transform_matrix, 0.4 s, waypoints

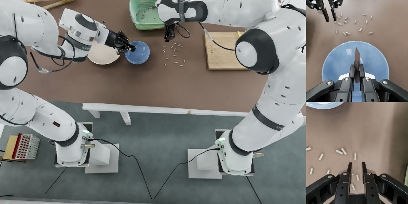R 514 -50 57, -8 12 -99, 98 20 -6, 21. L 417 126 88, 7 -76 -65, -100 -10 0, 11. Camera -199 -11 923, 37 2 -93, 5 -100 0
right matrix: -0.195 0.977 -0.083 0.514 0.972 0.204 0.118 -0.050 0.132 -0.058 -0.990 0.057; gripper: 0.021
left matrix: 0.065 -0.995 0.070 0.417 -0.642 -0.095 -0.760 0.126 0.764 0.005 -0.646 0.088; gripper: 0.011

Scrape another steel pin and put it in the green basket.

right matrix: -0.182 0.983 -0.009 0.507 0.983 0.182 0.013 -0.050 0.014 -0.006 -1.000 0.027; gripper: 0.020
left matrix: 0.071 -0.995 0.069 0.416 -0.646 -0.099 -0.757 0.126 0.760 0.009 -0.650 0.088; gripper: 0.000
